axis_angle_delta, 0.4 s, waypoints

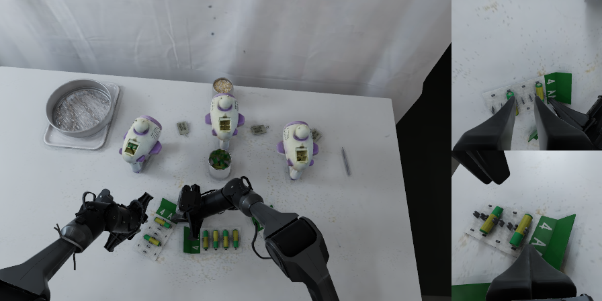R 292 126 13, -19 75 -64, 98 9 -19, 0. L 253 213 71, 22 -15 -97, 82 -51 26, 22. Camera 14 -20 1003, 46 2 -89, 9 -100 2

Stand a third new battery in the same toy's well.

right position: -0.1 -0.1 -0.5; rotation: -0.84 0.46 -0.29 1.1
left position: -2.0 -1.0 -5.4; rotation: -0.05 0.91 0.42 20.2
